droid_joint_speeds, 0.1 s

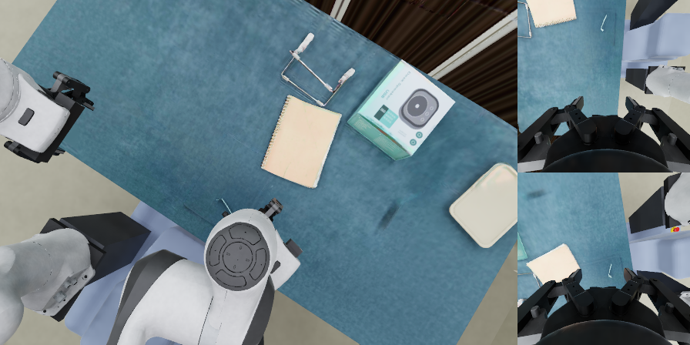R joints 5 -26 18 -159 9 135 73, 340 -119 201, 2 -2 -100, -97 23 -3, 85. L joints -1 -40 0 -153 -1 112 44, 328 245 312, -2 -1 -100, -100 -1 2, 85. Camera 399 -99 890, 6 4 -100, 53 -85 0

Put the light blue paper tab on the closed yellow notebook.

[-0.12, 0.80, 0.35, 0.07, -0.32, 0.73, 0.88, 0.00, 0.00, 0.00, 0.00, 0.00, 0.00, 0.00, 0.00, 0.00]
